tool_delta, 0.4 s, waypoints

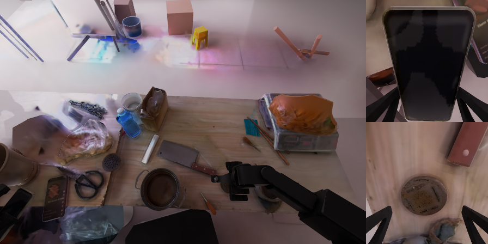R 216 700 81, -1 100 1, 1 -1 100, 99. L -644 650 -44, 0 100 -1, 93 -1 -36, 77. Base. Camera 745, 0 88 47, 100 -1 0

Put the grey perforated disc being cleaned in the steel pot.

R502495504502500499499 L496494502500500497482 B500500500
